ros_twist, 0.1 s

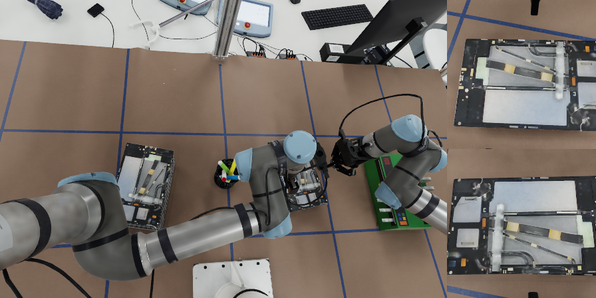R 422 -366 116, -4 25 -97, 98 18 1, 0. L 387 -174 134, 4 -25 -97, -98 -18 0, 88. Camera 149 195 980, 36 -18 -92, -7 -98 17

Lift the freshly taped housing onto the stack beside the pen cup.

right_twist: {linear: {x: 0.001, y: 0.001, z: -0.036}, angular: {x: 0.00, y: 0.00, z: 0.00}}
right_gripper: {position: 0.000}
left_twist: {linear: {x: 0.000, y: -0.002, z: -0.061}, angular: {x: 0.00, y: 0.00, z: 0.00}}
left_gripper: {position: 0.088}
